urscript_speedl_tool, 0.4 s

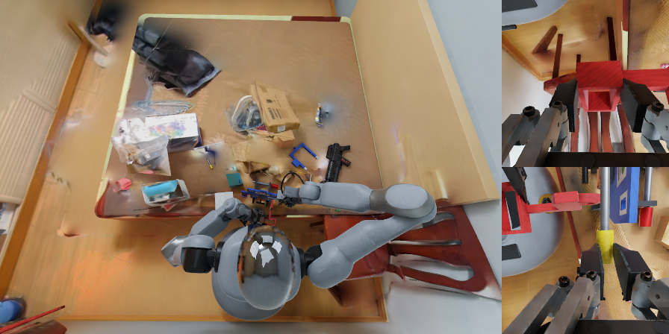R 188 1170 200, -25 97 6, 21 -1 98, 14. L 101 1246 94, 61 78 -14, 22 0 98, 37. Camera 1454, 1 95 32, 100 -1 0

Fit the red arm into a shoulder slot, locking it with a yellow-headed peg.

speedl(in_tool([0.001, 0.000, 0.000, 0.00, 0.00, 0.00]), a=5) # right
rq_move(255) # right
speedl(in_tool([0.002, 0.020, -0.001, -0.01, 0.01, 0.00]), a=5) # left
rq_move(255) # left
